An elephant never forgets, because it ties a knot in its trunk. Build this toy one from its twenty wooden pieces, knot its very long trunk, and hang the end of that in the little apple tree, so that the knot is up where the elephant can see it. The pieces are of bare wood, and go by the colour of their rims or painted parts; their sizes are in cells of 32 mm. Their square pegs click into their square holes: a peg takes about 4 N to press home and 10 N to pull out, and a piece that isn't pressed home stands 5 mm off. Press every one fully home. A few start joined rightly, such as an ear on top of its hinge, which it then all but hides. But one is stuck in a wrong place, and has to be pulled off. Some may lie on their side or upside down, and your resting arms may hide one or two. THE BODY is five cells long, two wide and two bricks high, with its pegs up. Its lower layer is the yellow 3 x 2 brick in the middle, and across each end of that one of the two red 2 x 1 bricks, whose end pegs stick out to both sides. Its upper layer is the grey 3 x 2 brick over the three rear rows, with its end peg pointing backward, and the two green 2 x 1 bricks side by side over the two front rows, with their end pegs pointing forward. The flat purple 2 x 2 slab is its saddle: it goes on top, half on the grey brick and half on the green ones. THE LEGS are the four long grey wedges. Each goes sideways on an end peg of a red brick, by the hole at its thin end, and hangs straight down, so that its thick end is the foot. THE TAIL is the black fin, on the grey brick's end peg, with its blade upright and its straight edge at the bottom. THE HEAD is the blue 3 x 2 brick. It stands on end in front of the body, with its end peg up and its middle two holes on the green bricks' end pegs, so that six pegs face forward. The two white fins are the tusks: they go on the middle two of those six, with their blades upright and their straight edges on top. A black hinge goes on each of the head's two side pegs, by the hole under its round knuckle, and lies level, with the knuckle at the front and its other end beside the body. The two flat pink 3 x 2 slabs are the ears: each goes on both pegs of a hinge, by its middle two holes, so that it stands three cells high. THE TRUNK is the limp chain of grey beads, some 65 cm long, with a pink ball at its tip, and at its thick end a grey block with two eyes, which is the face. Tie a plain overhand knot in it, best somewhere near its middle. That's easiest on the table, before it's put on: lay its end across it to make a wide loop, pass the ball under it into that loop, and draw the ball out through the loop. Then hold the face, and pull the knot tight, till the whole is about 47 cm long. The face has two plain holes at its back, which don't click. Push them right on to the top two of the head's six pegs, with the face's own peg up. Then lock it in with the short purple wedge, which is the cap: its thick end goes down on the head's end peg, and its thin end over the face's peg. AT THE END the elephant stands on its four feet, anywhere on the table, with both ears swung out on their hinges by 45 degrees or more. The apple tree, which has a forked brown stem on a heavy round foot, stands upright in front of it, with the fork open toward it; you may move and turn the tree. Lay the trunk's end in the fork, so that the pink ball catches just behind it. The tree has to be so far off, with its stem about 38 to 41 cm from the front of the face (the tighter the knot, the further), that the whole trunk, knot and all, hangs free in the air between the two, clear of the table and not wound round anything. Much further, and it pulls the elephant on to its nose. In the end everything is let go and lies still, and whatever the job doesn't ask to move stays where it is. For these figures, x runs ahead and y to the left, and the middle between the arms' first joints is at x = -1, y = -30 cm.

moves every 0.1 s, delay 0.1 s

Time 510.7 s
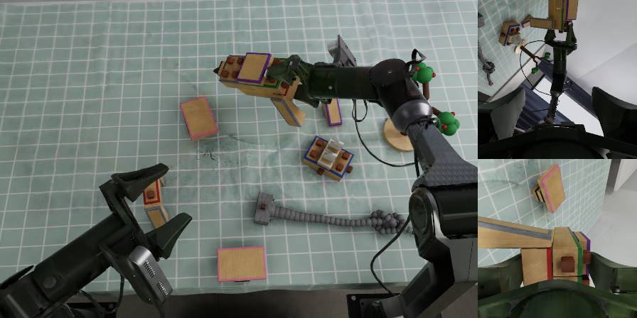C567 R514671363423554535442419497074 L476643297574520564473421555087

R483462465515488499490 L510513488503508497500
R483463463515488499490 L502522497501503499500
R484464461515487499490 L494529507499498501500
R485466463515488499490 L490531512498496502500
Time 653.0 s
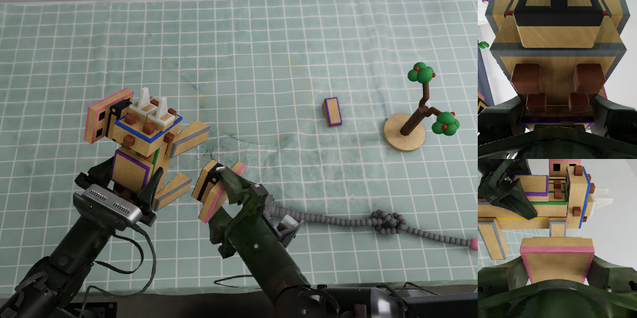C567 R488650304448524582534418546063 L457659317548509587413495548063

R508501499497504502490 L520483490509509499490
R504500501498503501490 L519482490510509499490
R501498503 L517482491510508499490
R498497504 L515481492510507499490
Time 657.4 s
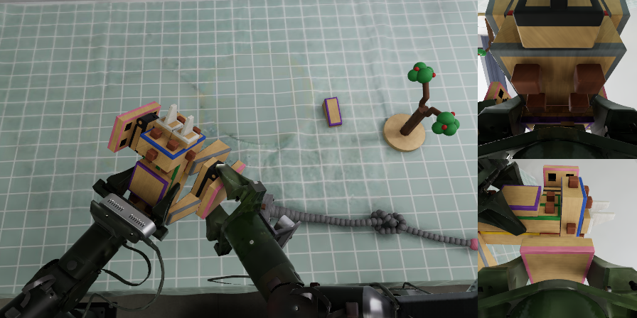C567 R487651305451526583537420548063 L464662313557513581418495558063

L507476498512504497490
L507476498512503497490
L506476498512503497490
L506476498512503497490
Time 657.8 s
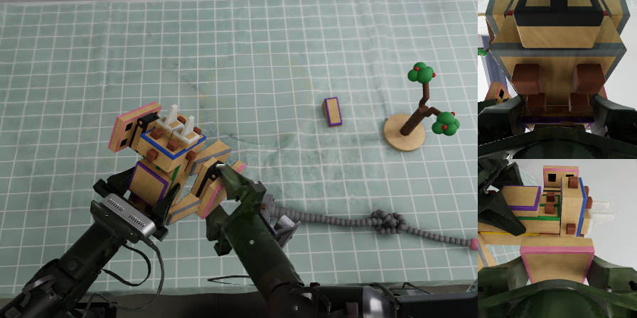C567 R487651305451526583537420548063 L464663313557513581418495558063

L507476498512504497490
L507476498512504497490
R499499501500501501490 L507476498512504497490
R497499503 L507476498512504497490
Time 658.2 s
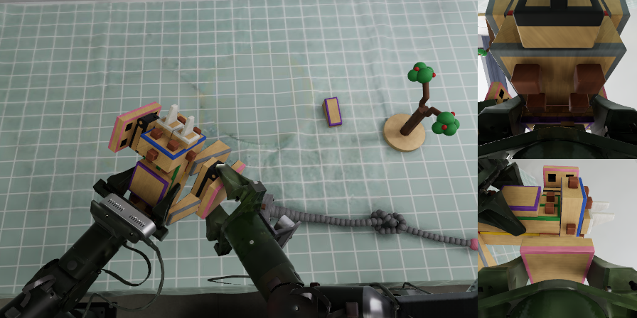C567 R487651305451526583537420548063 L464663313557513581419495558063

R495498504499501501490 L506476498512503497490
R494498506 L506475498512503497490
R493498506498500502490 L506475498512503497490
R494499506 L506476498512503497490
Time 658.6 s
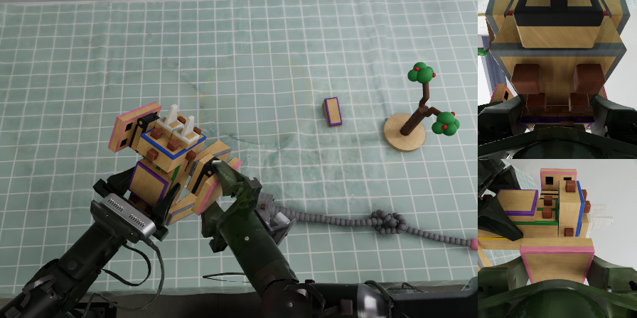C567 R485650307451526583539421547063 L464663313557513581419495558063

R495500504 L506476498512503497490
R497500502 L507476498512504497490
R498501501 L507476498512504497490
L507476497512504497490
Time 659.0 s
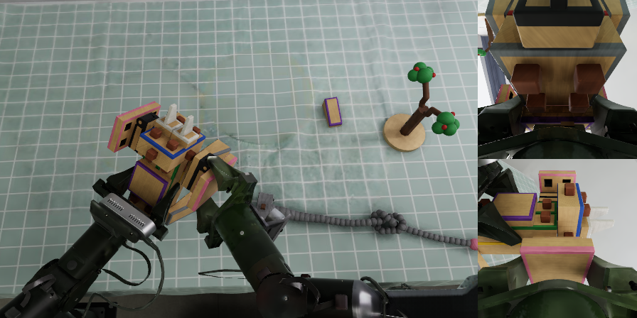C567 R484650308451527583539422548063 L464663313557513581418495558063

R497501502 L507475497512504497490
R495500504 L506476498512503497490
R493499502500499500490 L506476498512503497490
R492499500500497500490 L506476498512503497490
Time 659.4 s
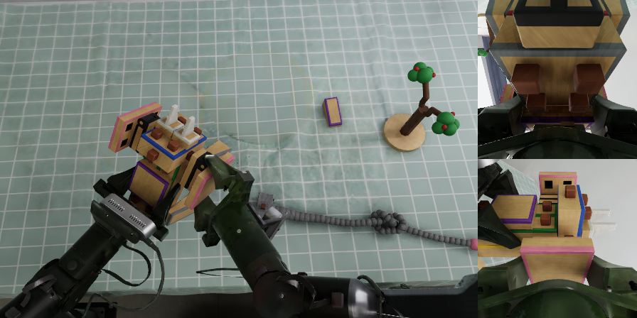C567 R482650309451527583539422549063 L464663313557513581419495558063

R495499499 L506475498512503497490
R496499499 L507476498512504497490
R497498498 L507476498512504497490
R498499498 L507475497512504497490
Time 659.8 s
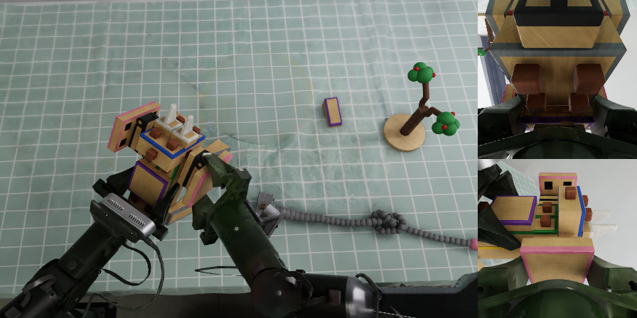C567 R482650309450527583539422549063 L464663313557513581418495558063

R498499498 L507476497512504497490
R498499498 L507476498512504497490
R498499498 L506476498512503497490
R498499498 L507476498512503497490
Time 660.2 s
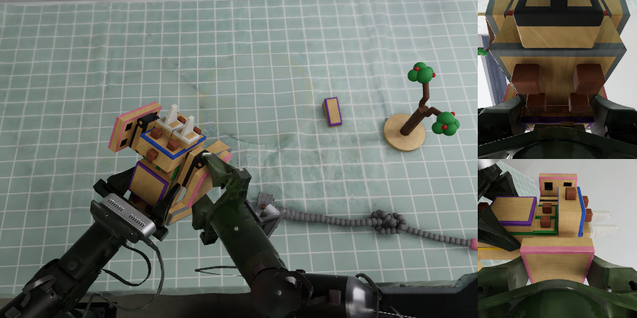C567 R482650309450527583539422549063 L464663313557513581419495558063

R498499498 L506476498512503498490
R498499498 L506476498512504497490
R498499498 L506476498512504497490
R498499499 L507476497512504497490
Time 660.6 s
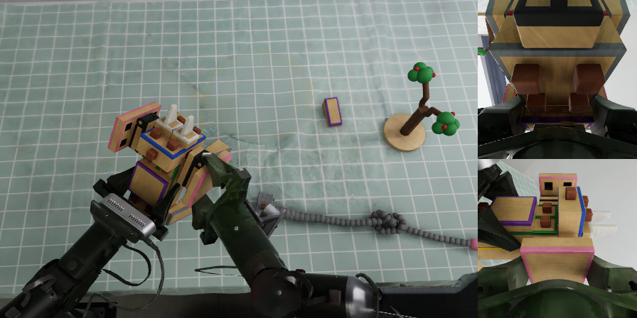C567 R482650309450527582539422549063 L464663313557513581419495558063

L507476497512504498490
L507476498512503498490
L506476498512503497490
L506476498512503497490
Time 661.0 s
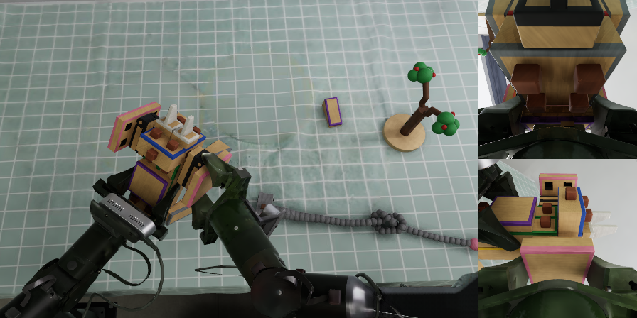C567 R482650309450527582539422549063 L464662313557513581418495558063

L507476498512504497490
L507476498512504497490
L507476498511504497490
L507477497512504498490
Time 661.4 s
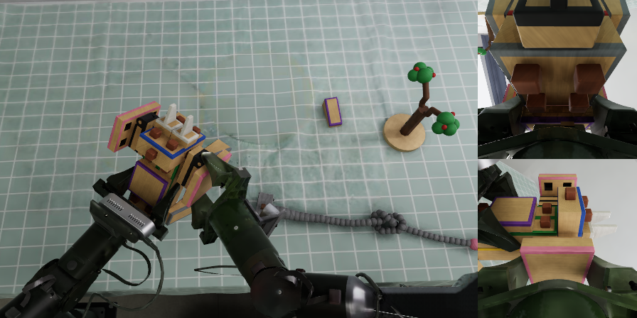C567 R482649309450527582539422549063 L464662313557513581418496558063

L507477497512504498490
L507477498512504498490
L507477498512503498490
L507477497512504498490
L506477498512503498490
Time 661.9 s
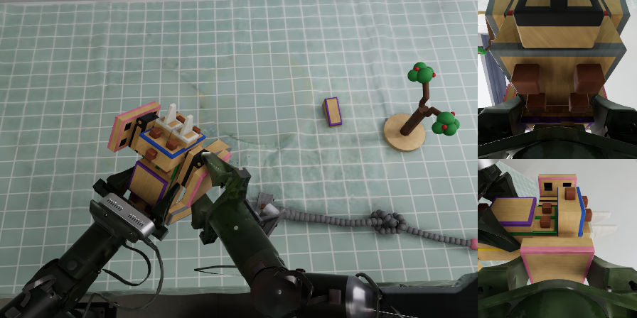C567 R482649309450527582539422549063 L464662313557513581418495558063

L506477498512503498490
L507477498512504498490
R497500500 L509477496512505499490
R494499501500499500490 L511477495513506499490
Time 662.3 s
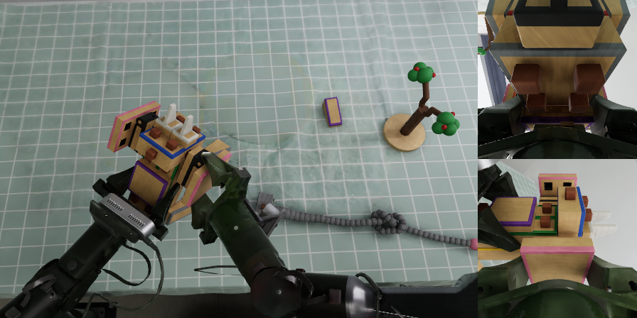C567 R481649309450527582539422549063 L464662313557512581418495558063

R491499501501497500490 L513477493514507501490
R489498500501496500490 L516477490516509502490
R488498499501495499490 L519478488517511504490
R487498497501495499490 L521478486518512505490
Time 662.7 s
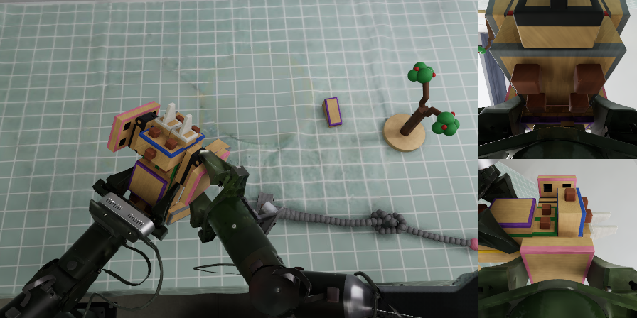C567 R481649310449526582538421549063 L464662313557512581418497558063

R486499496501495499490 L521479485518512506490
R485498496501494500490 L524479483519514507490
R483498495501493500490 L526479481520515508490
R483498495501493500490 L526479481519515508490
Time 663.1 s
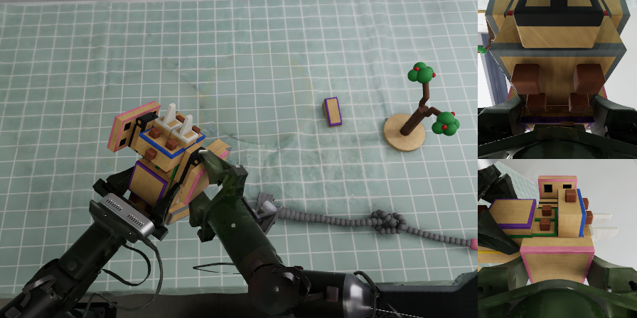C567 R480649310449526582538421549063 L464662313557512581419496558063

R483498494502493499490 L527479480520516508490
R482498494502493499490 L528479479521516509490
R482498494502493499490 L528479479521516508490
R482498494502493499490 L528479479521516509490
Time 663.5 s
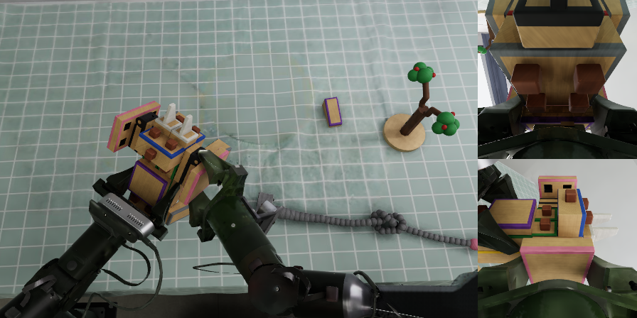C567 R480649310449526582538421549063 L464662313557512581419496558063

R482497494502493499490 L528479479521516508490
R482497494502492500490 L528479479521516508490
R482497494502492499490 L528479479521516508490
R482498494501493499490 L528479479521516508490
R482498494501493499490 L528479479520516509490
R482498494501493499490 L528479479520516509490
R486498495501494500490 L523479484518513506490
R490498496501496500490 L518478488516510503490
R491498497501496500490 L518478488516510503490
R493498497501497500490 L515478491514508501490
R495499498500498500490 L512478493513507500490
R496499499500499500490 L511477494513506499490
R497499499 L510477495512505498490
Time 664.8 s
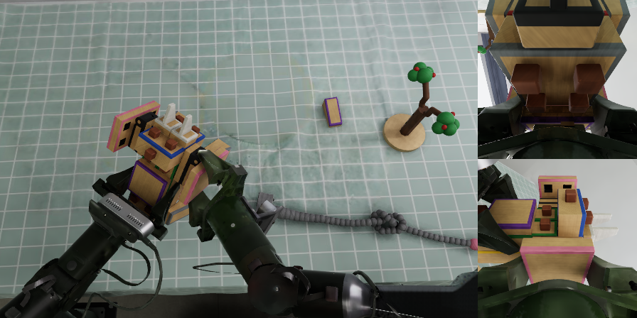C567 R480649310449526582538421548063 L464662313557512581419496558063

R498499499500500500490 L508477497511504497490
R500500499 L506478498511503497490
R501500500500501500490 L505478499510503496490
R502500500 L504478500509502496490
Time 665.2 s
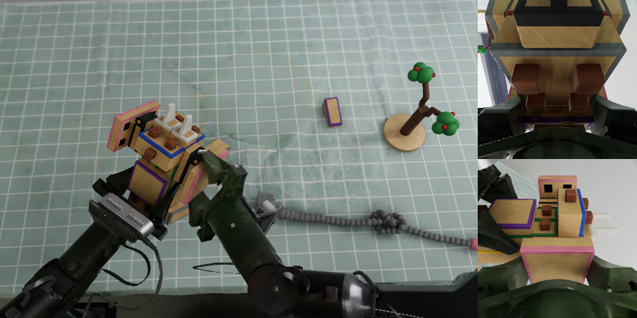C567 R480649310449526582538421548063 L464662313557512581418496558063

L504478500510502496490
L505478499510503496490
L505478499510503496490
L505478499510502496490
